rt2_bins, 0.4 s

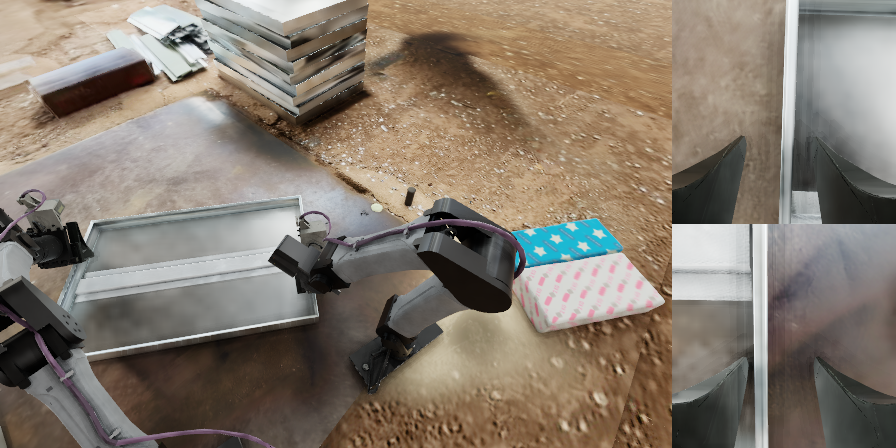R 235 -162 22, 60 -25 -76, -38 -92 1, 49. L 628 321 34, 67 -27 -69, -37 -93 0, 49. Camera -115 9 714, 53 -35 -78, -55 -84 0

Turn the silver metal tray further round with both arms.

0 146 139 160 142 106 127 108 129 130 165 131 114 127 109
